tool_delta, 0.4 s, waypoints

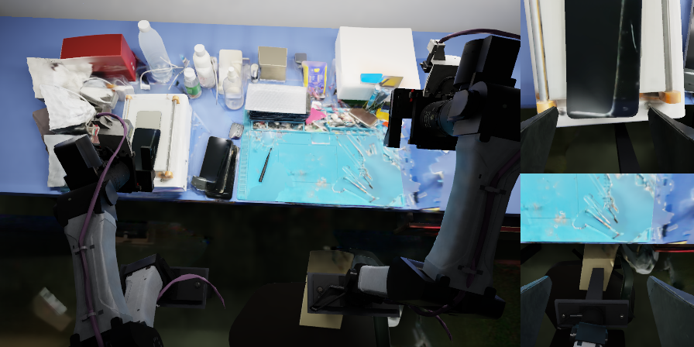R 293 568 287, 0 89 46, 100 2 -5, 87. L -295 726 283, 5 72 69, 100 0 -8, 81. Camera 872, 0 93 36, 100 0 0

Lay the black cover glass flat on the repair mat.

R500500500 L496502507499498500499
